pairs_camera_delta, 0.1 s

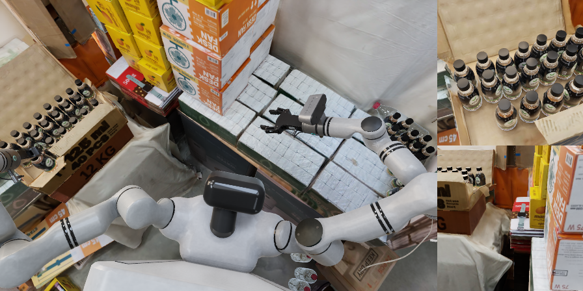R 172 -87 912, -70 -16 69, 51 -80 33, 63. L -556 32 800, -24 -3 97, 86 -48 19, 25. Camera 1073, 0 -39 -92

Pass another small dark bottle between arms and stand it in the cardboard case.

R: position x=+0 y=+0 z=+0 grip=+2 | L: position x=-21 y=+1 z=-2 rotation rx=-0.5 ry=-2.2 rz=-4.7 grip=-25
